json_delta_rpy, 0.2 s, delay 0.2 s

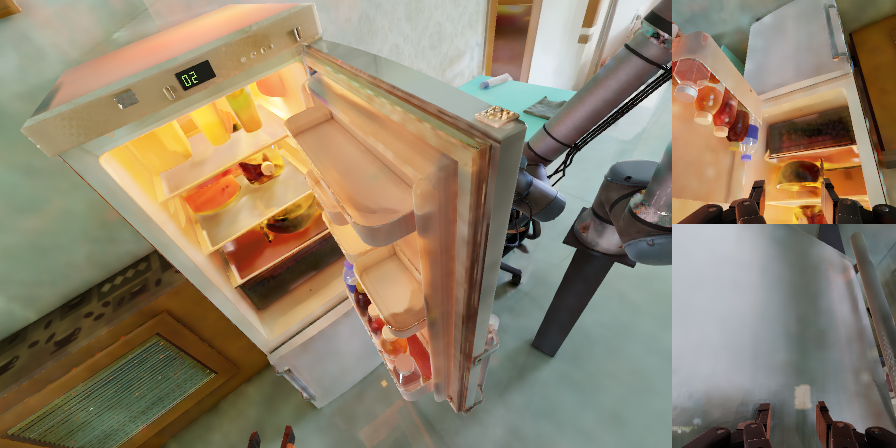R 214 51 201, 1 87 -50, -100 1 0, 40. L 238 472 310, 64 -58 -51, 67 74 0, 48. Camera 12 381 808, 62 -39 -68, -69 -67 -25

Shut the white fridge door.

{"right": {"position": {"x": 3.0, "y": 10.4, "z": 0.6}, "rotation": {"roll": -0.1, "pitch": 0.0, "yaw": -1.7}, "grip": 0.45}}
